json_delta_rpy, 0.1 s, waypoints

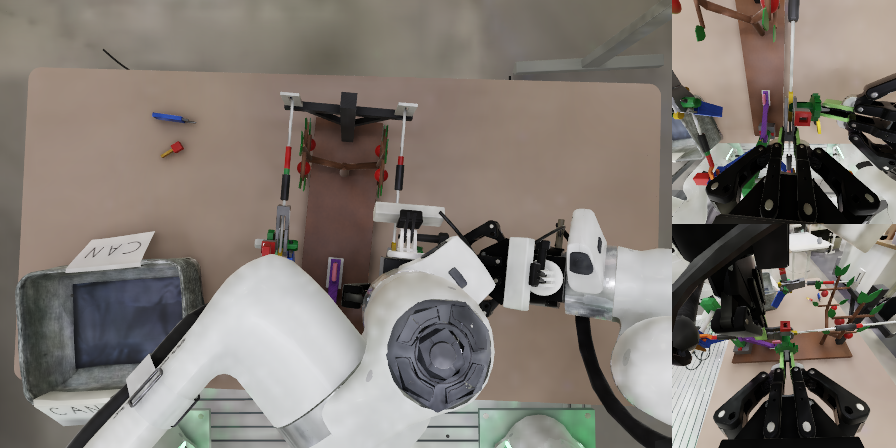R 413 -134 205, 9 86 -50, 100 -9 3, 10. L 373 -70 219, -1 -1 -100, -10 -99 1, 17. Camera 455 -8 852, 2 2 -100, -1 -100 -2

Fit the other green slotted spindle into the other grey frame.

{"right": {"position": {"x": 0.4, "y": 4.4, "z": 1.1}, "rotation": {"roll": 0.1, "pitch": -0.6, "yaw": 0.4}, "grip": 0.00}, "left": {"position": {"x": -0.4, "y": -0.8, "z": -0.2}, "rotation": {"roll": -0.1, "pitch": 0.0, "yaw": -0.1}, "grip": 0.00}}
